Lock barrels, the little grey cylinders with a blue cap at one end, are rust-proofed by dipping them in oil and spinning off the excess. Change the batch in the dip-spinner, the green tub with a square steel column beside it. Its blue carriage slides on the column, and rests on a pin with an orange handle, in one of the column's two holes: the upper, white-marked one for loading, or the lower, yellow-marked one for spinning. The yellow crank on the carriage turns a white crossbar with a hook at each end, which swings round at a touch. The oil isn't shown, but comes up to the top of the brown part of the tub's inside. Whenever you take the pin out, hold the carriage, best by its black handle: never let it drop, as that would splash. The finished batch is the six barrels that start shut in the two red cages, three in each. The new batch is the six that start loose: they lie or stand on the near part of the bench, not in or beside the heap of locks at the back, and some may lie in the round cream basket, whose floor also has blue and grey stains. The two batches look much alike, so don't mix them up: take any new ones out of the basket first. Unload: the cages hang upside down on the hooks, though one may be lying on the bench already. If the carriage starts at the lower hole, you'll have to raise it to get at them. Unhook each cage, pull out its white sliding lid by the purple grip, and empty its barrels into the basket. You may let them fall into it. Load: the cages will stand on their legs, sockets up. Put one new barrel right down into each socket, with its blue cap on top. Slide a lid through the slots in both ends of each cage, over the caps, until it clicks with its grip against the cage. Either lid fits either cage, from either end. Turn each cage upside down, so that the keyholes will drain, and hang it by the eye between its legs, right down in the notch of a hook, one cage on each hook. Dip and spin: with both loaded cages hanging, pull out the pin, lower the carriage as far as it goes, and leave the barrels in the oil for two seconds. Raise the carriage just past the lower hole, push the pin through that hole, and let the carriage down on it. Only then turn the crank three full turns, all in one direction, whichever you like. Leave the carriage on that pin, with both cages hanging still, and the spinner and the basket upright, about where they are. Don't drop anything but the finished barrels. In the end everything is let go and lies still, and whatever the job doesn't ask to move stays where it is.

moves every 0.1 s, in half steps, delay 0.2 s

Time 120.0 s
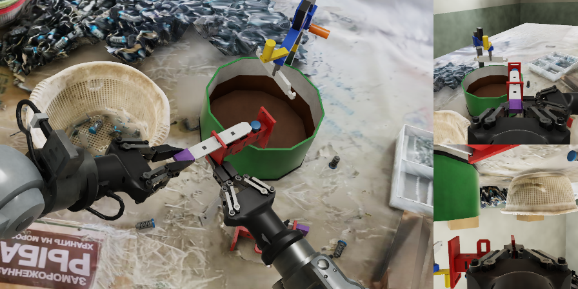C555 R526672366443500582418499443005e659671282 L518660355574542552557500418022e414592251

R496500499 L507500504
R497500497e501492517 L509500505
R497500497e501492519 L509500507
R496498499 L509498507502500501490
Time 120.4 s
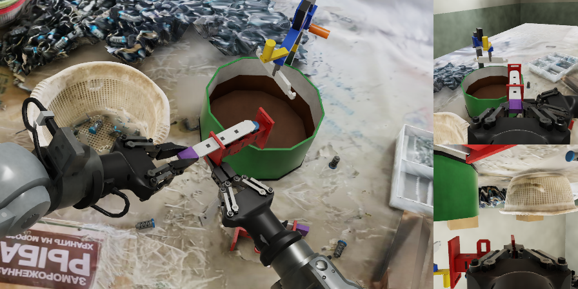C555 R525672366443500582418499443005e659671283 L519660356574542552557501418022e415589254

R496498499 L507498506
R495500496 L507500504
R497500497 L507500504
Re503492513 L505500504
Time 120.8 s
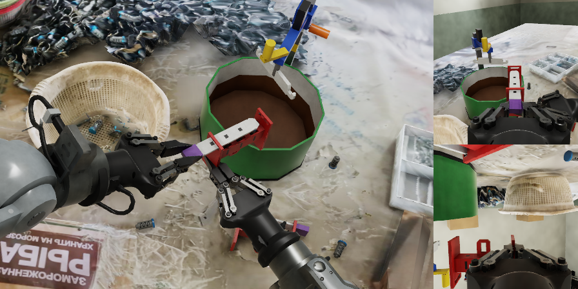C555 R524672365443500582418499443005e659670285 L520660357574542552557501418022e415587257

Re503492513
hold
hold
hold
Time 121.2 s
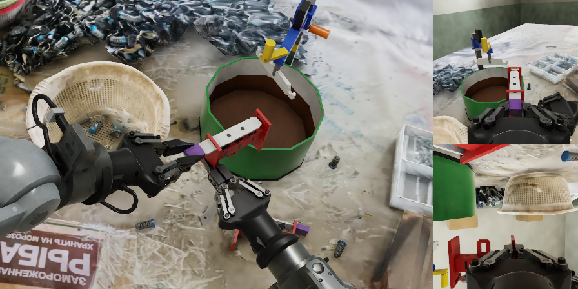C555 R524672365443500582418499443005e658670287 L521660357574542552557501418022e416586258

L502500501
L504500501
L506500502
L505500504
L507500504
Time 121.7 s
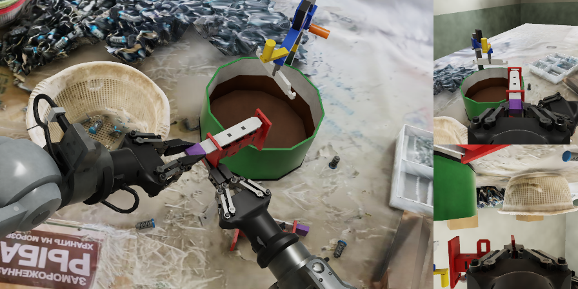C555 R524672365443500582418499443005e659669287 L522660358574542552557501418022e416586259

L507500504
L507500504
L507500504
L507500504
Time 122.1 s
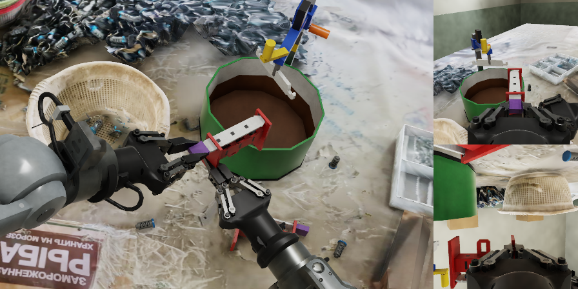C555 R524672365443500582418499443005e659669287 L523660358574542552557501418022e416584261

L507500504
L509500505
L509500505
L507500504
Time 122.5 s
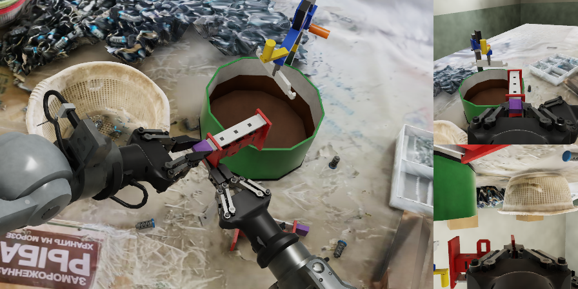C555 R524672365444500583417499444005e659669287 L524660359574542552557501418022e417583264

L507500504
L505500504
hold
hold
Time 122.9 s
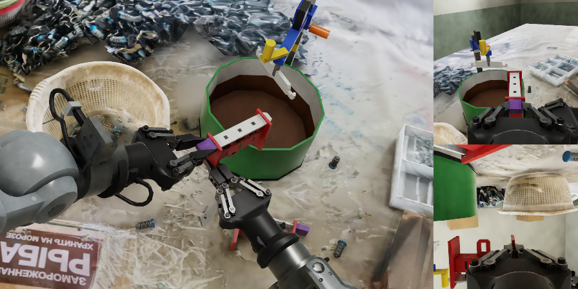C555 R524672365444500583417499444005e659669287 L526660360574542552557501418022e418582266

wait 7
L500498500500500500514
L500498500500500500511
L500500500500500500509
L503500497
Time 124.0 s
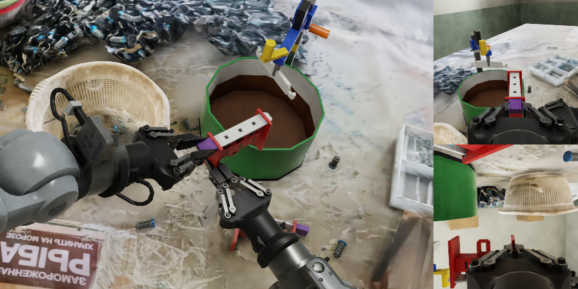C555 R524672365444500583417499444005e659669287 L526660361574542552557501418026e418582266

L503500497
L504500495
L504500495
L498490491
L491480487
L488476484
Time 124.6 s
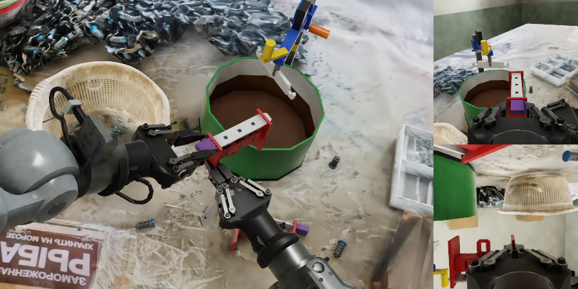C555 R524672365443500582418499443005e659669287 L525660361574542553558502418031e418582265

L485478486
L487478486
L487478486
L487478486
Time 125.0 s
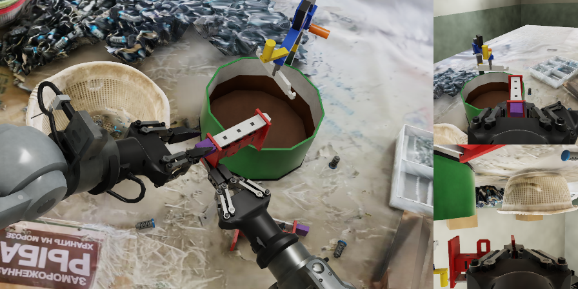C555 R524671365443500582418499443005e659669287 L523655359574542553557501418031e416585258

L491484489
L495494495
L499500496
L501502496
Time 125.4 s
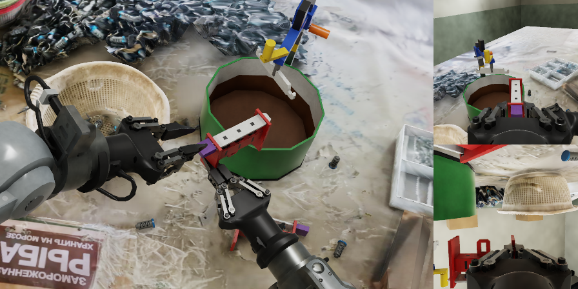C555 R524672365443500582418499443005e659669287 L520651357574542553557501418031e415589252

L501504496
L501504496
L501504496
L501504496
L501504496
L501504496
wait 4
R508496502502498499496e511488505
R531482509508496494496e539458515
R562462517513492489496e572416524
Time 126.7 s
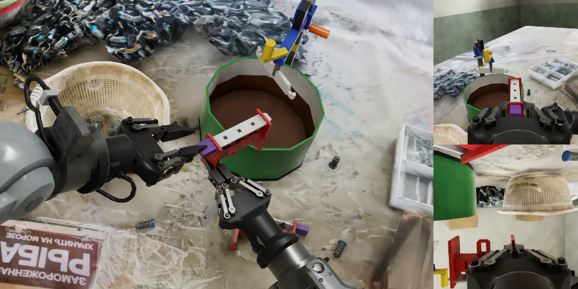C555 R524672365443500582418500443005e660668287 L521651357574542552557501418031e414589252

R592444526518492486496e596378520
R616432532521496483496e602354506
R622426530521500483496e595346485
R618424523518502486496e580356466
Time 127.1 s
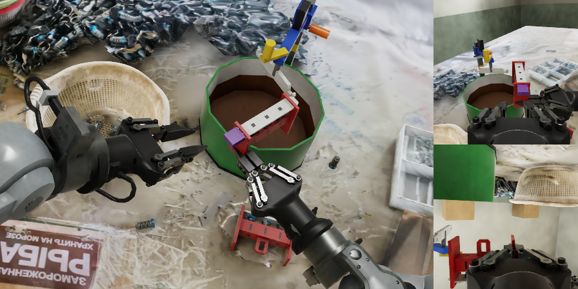C555 R537664369440496580421509440005e672652290 L521651357574542552557501418031e414589252

R601436516513504489496e559382458
R568456511508504492496e534424466
R528480504505502495496e515466483
R505494497
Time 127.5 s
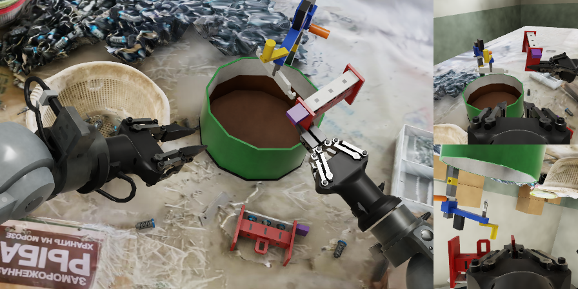C555 R558651373440493580421522443005e686628285 L521651357574542552557501418031e414589252

R499500498
hold
hold
hold
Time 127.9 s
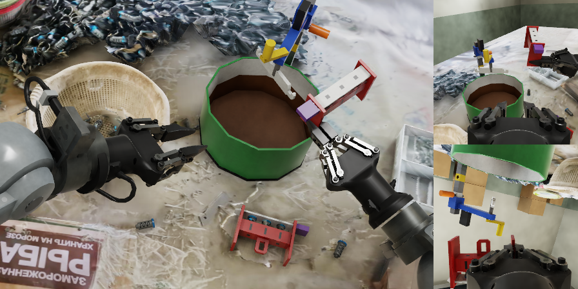C555 R560649373441492580421524444005e688625284 L521651357574542552557501418031e414589252

hold
R499500498471496538496
R499500498442492575496
R498500499435490586496
R498500499435490586496
R500500500435492586496
R500498500434492588496
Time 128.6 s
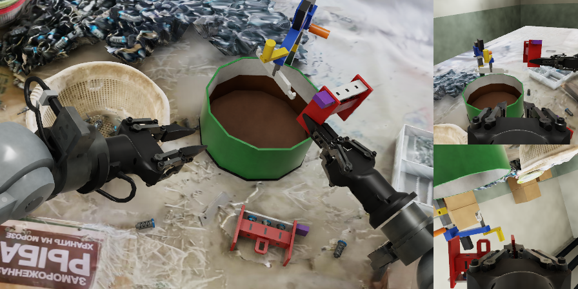C555 R560649373440493580428460443005e688625283 L521651357574542552557501418031e414589252

R499498498431492591496e499528481
R500496500428492596496e498532477
R501498498427492600496
R501496498426492602496
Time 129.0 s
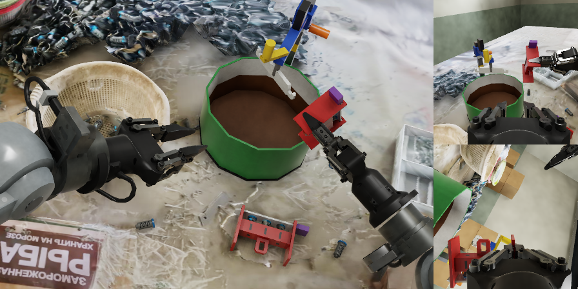C555 R560650373439494579471408472005e687628282 L521651357574542552557501418031e414589252

R502496499427492600496
R502496499430492595496
R501496498434492589496
R501496498434492588496
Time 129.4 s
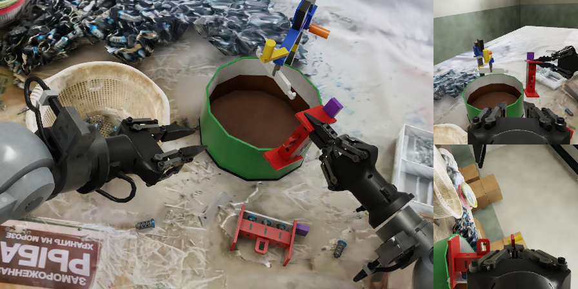C555 R560650373439493579540411523005e687632279 L521651357574542552557501418031e414589252

R501496498434492588496
R498496499434492588496
R497498497463494550496
R499496498492498512496
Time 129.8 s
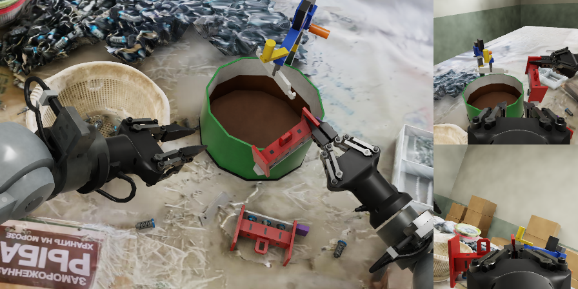C555 R560650373439492579577473558005e687634277 L521651357574542552557501418031e414589252

hold
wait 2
R501502504498500501496e499500504
R504512516495502503496e498498516
R509524534495504505496e493492531
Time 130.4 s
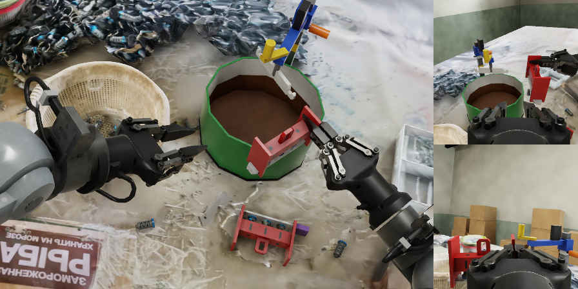C555 R559650373439492579579490561005e687634277 L521651357574542552557501418031e414589252

R517534552492506506496e492488545
R524538565490508506496e490480551
R534534572493510504496e491472554
R542528574495510503496e490468551
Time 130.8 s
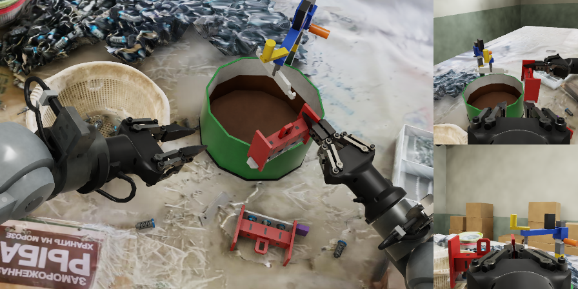C555 R562656380441495581581497559005e686632283 L521651357574542552557501418031e414589252

R547522571496512499496e492466543
R542512559499510498496e493470533
R527502539500506500496e496480522
R512498518e497492512
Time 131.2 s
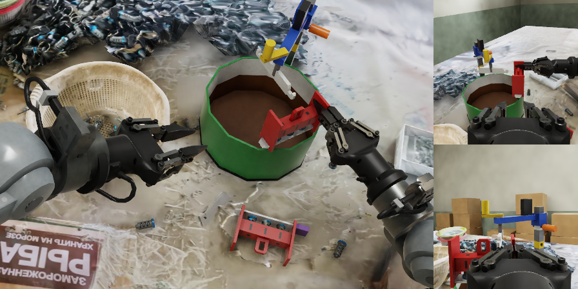C555 R571663394448499585585501552005e684626291 L521651357574542552557501418031e414589252

R499498504
hold
hold
hold
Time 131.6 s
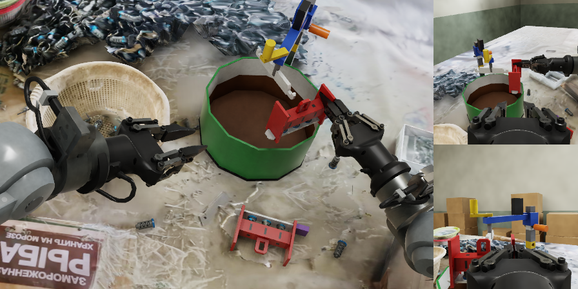C555 R573663397450499586586501550005e684624293 L521651357574542552557501418031e414589252

hold
R496502507
R492504512
R492506514
R490504512
R493504510
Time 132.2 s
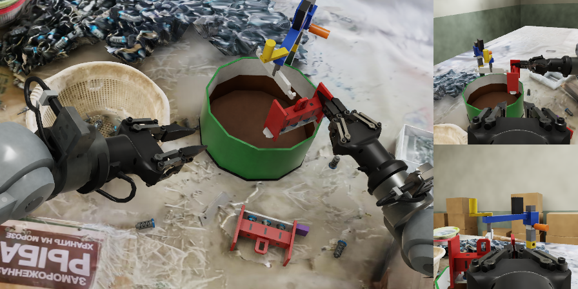C555 R573664399450499586586501550005e683625295 L521651357574542552557501418031e414589252

R493502510
R496500507
R496498507
R496498507
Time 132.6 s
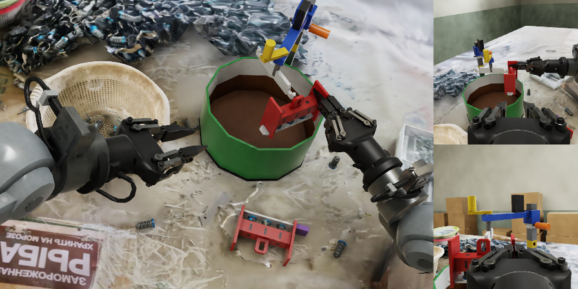C555 R571665401450499586586501550005e682626296 L521651357574542552557501418031e414589252

R496498507
R494498507
R493500509
R493498509
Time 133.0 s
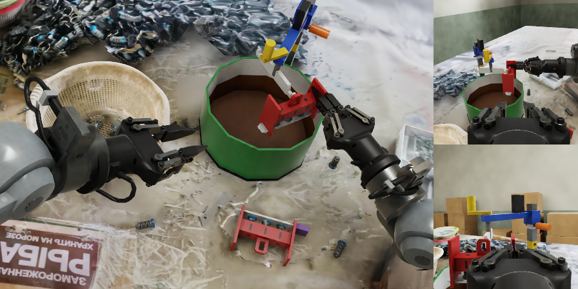C555 R571665402450499586586501550005e681627297 L521651357574542552557501418031e414589252

R495498509
R495498509
R496498507
R494498507e499510498
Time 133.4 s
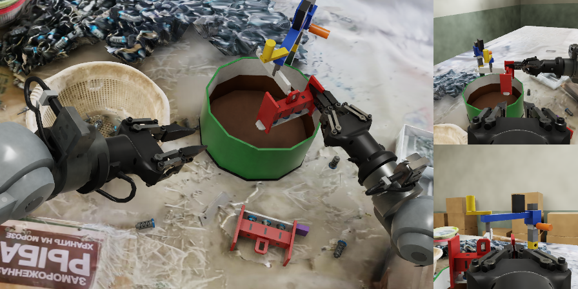C555 R570665403450499586586501550005e681627298 L521651357574542552557501418031e414589252

R493498509e498512499
R496500507
R497502503
hold
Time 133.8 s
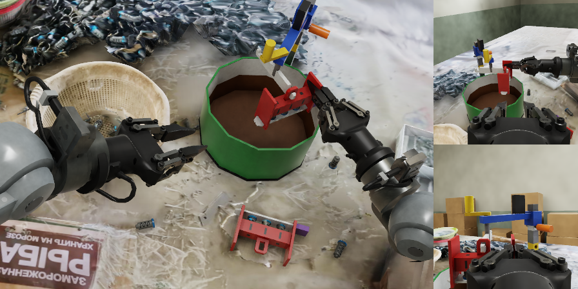C555 R569665405450498586586501550005e680629299 L521651357574542552557501418031e414589252

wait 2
R500504500
R500510500
R500512500
R498514499
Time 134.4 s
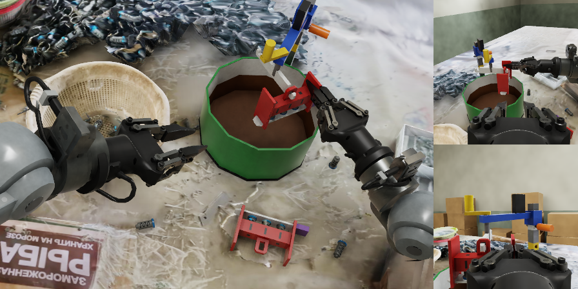C555 R569665405450498586586501550005e680629299 L521651357574542552557501418031e414589252

R499508498498500499516
R499504498498500499516
R501502498500500500514
hold
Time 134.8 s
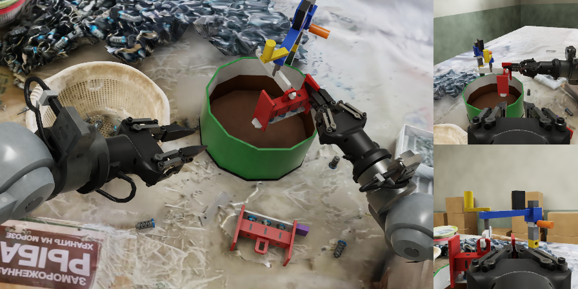C555 R569667405449499586586501551011e679630299 L521651357574542552557501418031e414589252

hold
R502504501
R502504501
R507502490
R512502480
R515502477
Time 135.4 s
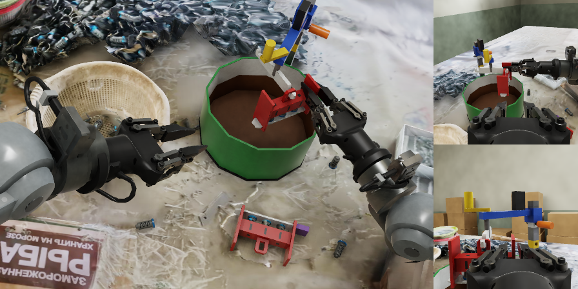C555 R569667405449498586586501551020e680630299 L521651357574542552557501418031e414589252

R514502479
R512502480
R511502482
R511502484
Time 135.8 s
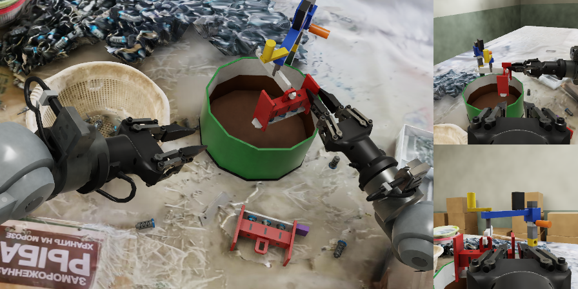C555 R571667401449498586586501551020e681628296 L521651357574542552557501418031e414589252

R510500486
R508500488
R507500490
R508492486500500500508
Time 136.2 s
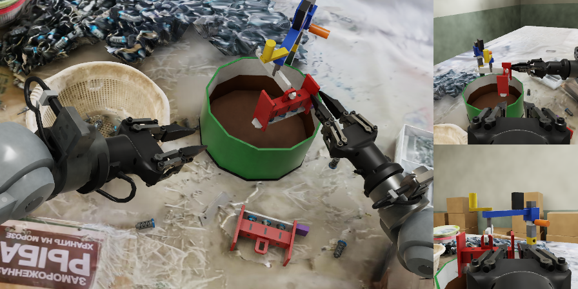C555 R572667399449498586586501551020e683627294 L521651357574542552557501418031e414589252

R511484482500500500508
R514478481500500500506
R510482486
R506490493
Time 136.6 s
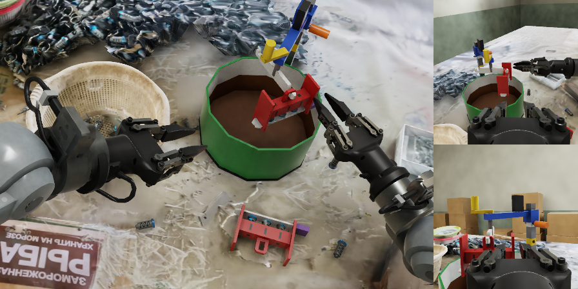C555 R574665396449498586586501551026e684625292 L521651357574542552557501418031e414589252

R502496499e503504490
Re502506492
hold
hold
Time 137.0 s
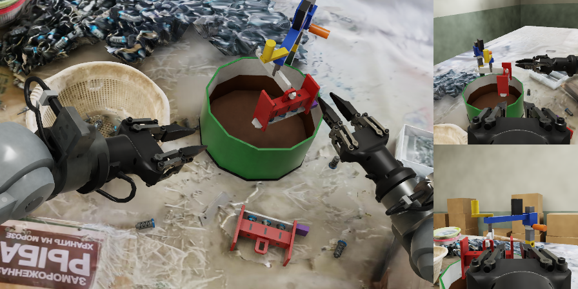C555 R575663395449498586586501551027e685624290 L521651357574542552557501418031e414589252

hold
hold
L494498513499498502500e502490509
L485498546499496504500e508468538
L481492592500494506500e520446576
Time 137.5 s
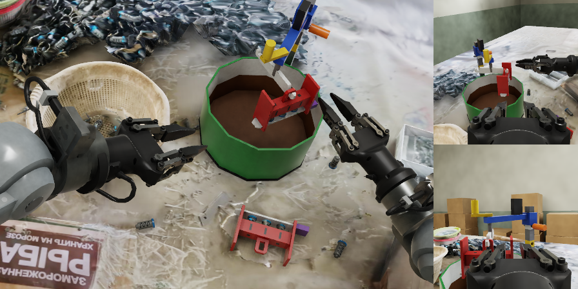C555 R575663394449498586586501551027e686625289 L521651357574542552557501418031e415588253

L498482628503494505500e535440613
L536470645506498500500e551450639
L581464641506502493500e562470650
L609464622506504487500e568494643
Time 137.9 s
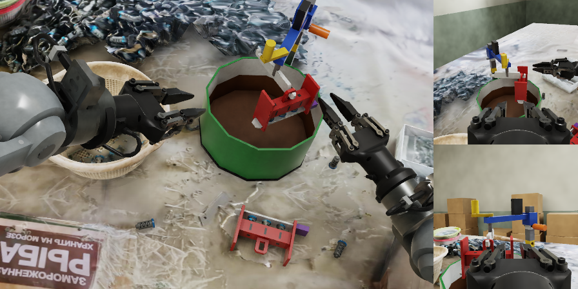C555 R575663394449498586586501551027e686625289 L521649375572544554559503419031e420579269

L611470593504506485500e561512617
L578482557501504488500e542516574
L530492527500500494500e517510530
L504498509
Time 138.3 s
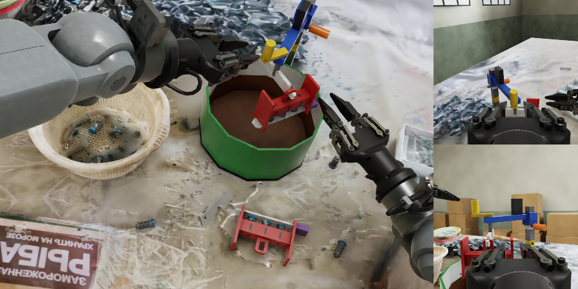C555 R575663394449498586586501551027e686625289 L541642396577536553556500417031e431577294

L499500504
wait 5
L505504504
L509508507
L510510507
